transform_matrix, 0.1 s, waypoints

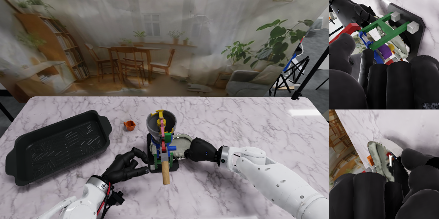R 478 -131 23, 33 18 -93, -40 -86 -31, 2, tips -8 -141 181, 5 -150 183, -24 -135 99, -2 -129 88, 10 -129 84. L 368 47 135, 10 -99 -2, 93 10 -36, 20, tips -12 142 196, 0 163 186, -23 135 90, -9 132 79, 7 126 76. Camera 96 -11 705, 68 0 -73, 0 -100 1
right matrix: 0.856 -0.396 0.333 0.478 -0.470 -0.865 0.179 -0.131 0.217 -0.310 -0.926 0.023; gripper: 0.002; thumb: -0.008 -0.141 0.181; index: 0.005 -0.150 0.183; middle: -0.024 -0.135 0.099; ring: -0.002 -0.129 0.088; little: 0.010 -0.129 0.084
left matrix: -0.359 0.928 0.102 0.368 -0.019 0.102 -0.995 0.047 -0.933 -0.359 -0.018 0.135; gripper: 0.020; thumb: -0.012 0.142 0.196; index: 0.000 0.163 0.186; middle: -0.023 0.135 0.090; ring: -0.009 0.132 0.079; little: 0.007 0.126 0.076

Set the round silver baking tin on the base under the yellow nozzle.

right matrix: 0.864 -0.397 0.311 0.476 -0.464 -0.867 0.181 -0.120 0.198 -0.300 -0.933 0.023; gripper: 0.000; thumb: -0.008 -0.140 0.181; index: 0.004 -0.152 0.184
left matrix: -0.361 0.927 0.101 0.368 -0.020 0.101 -0.995 0.046 -0.932 -0.361 -0.018 0.135; gripper: 0.023; thumb: -0.011 0.143 0.195; index: 0.001 0.162 0.185
